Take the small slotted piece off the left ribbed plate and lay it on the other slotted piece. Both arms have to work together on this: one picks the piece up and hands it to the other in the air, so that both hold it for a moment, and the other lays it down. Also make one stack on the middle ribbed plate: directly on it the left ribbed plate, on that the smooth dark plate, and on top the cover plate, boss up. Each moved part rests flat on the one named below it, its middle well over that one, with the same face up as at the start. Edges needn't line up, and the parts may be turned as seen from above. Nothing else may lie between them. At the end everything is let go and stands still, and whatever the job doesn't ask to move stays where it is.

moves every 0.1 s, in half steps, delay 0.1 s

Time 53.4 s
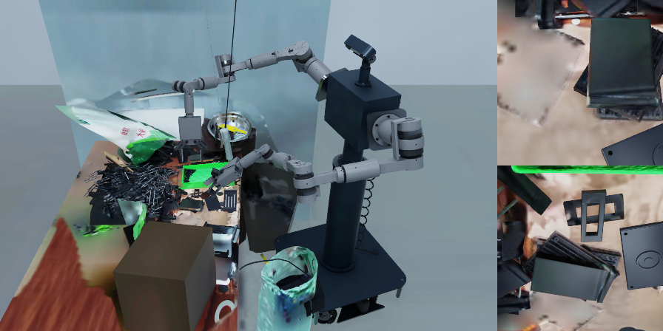C534 R437784675501597474600501508078e476716757 L453785626425565506509501600079e545714557

L505484491
hold
hold
hold
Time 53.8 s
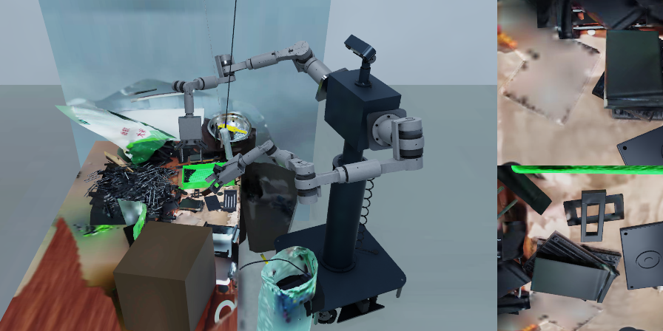C534 R437784675501597474600501508078e476716757 L454780622424565506508501600079e546711552

Re501500498
R501502498500496500500e501500498
R503502499499492502500e501502498
R503504497499490502500e500502500
R502506494499486502500e501502498
R502506494499482504500e501504498
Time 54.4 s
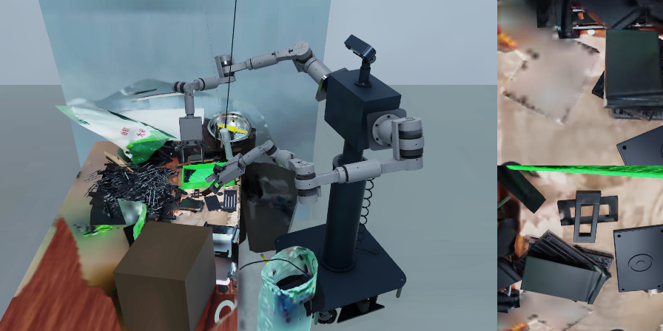C534 R438785675502597474599502515078e476716757 L454780622424565506508501600079e546711552

R505506493498478506500e502506501
R505508493498476506500e501506503
R505510493496474505500e502508501
R507510492495472507500e501508503
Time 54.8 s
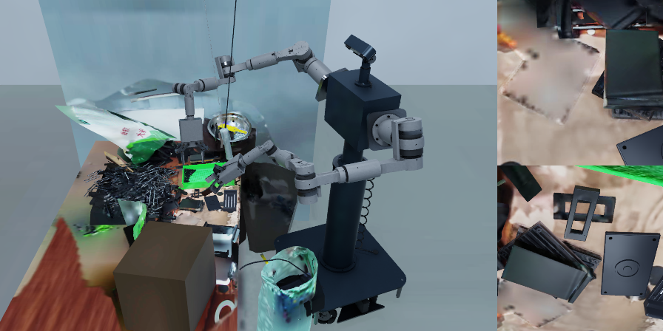C534 R439786674503596473595506531078e476717757 L454780622424565506508501600079e546711552

R508512490497470509500e502508501
R508512490497466509500e503508499
R508512490497464509500e503510497
R509514488497464509500e503510497
